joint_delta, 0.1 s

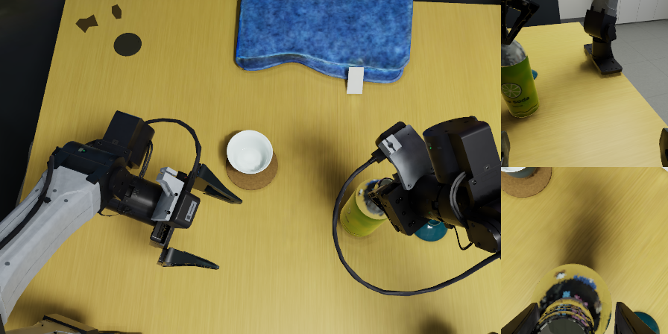R joints 28 70 61 -52 -5 -9, 256 -156 182, 39 32 -87, 63 -78 0, 48. L joints -16 83 51 -55 76 87, 178 88 191, -26 -93 -24, -96 27 1, 97. Camera 30 49 845, 35 0 -94, 4 -100 1

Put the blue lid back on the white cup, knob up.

R495471552419496493501 L500500500500500500501
